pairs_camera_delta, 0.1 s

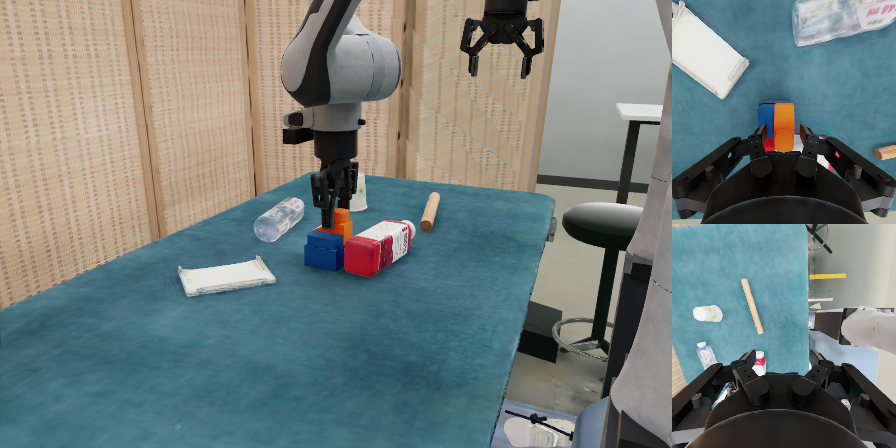R 305 -281 1033, -1 95 32, 88 17 -45, 85. L 0 -13 976, 0 95 30, 46 -27 85, 52. Camera 372, 0 -95 -31

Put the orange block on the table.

L: position x=-1 y=-1 z=+1 rotation rx=+0.1 ry=+0.0 rz=+0.0 grip=-41
